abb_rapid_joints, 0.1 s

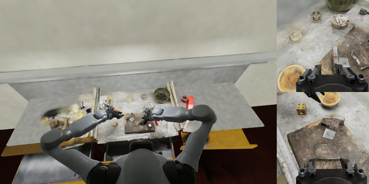R joints -132 -58 75 102 98 -23 -6, 491 -12 87, 24 45 -86, 89 -45 1, 61. L joints 139 29 -86 -103 -85 24 5, 553 162 128, 46 -48 -75, -72 -69 0, 34. Camera -89 4 1258, 63 0 -78, -3 -100 -2
T_ROB_R: MoveAbsJ [-132.4,-58.2,75.2,101.7,97.7,-23.3,-6.0], vmax, fine, tool0;
T_ROB_R: g_MoveTo 61.4;
T_ROB_L: MoveAbsJ [138.8,28.5,-86.2,-102.7,-84.7,24.1,4.9], vmax, fine, tool0;
T_ROB_L: g_MoveTo 33.8;

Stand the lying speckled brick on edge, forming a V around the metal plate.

T_ROB_R: MoveAbsJ [-135.1,-60.3,75.2,98.6,96.5,-21.9,-7.3], vmax, fine, tool0;
T_ROB_R: g_MoveTo 89.7;
T_ROB_L: g_MoveTo 34.4;
